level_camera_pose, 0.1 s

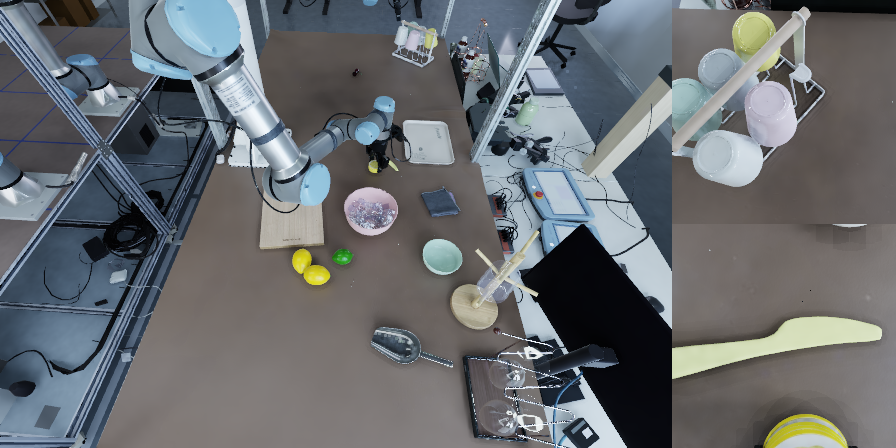R 175 978 1001, 0 100 -1, 50 0 -87, 59. L 343 746 1933, 25 97 7, 0 7 -100, 88. Camera 1002, 0 82 58, 100 0 0
R544745500500600499550500413059 L586687733525597507500507400088

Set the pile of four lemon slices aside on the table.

R544748500500600500550500413045
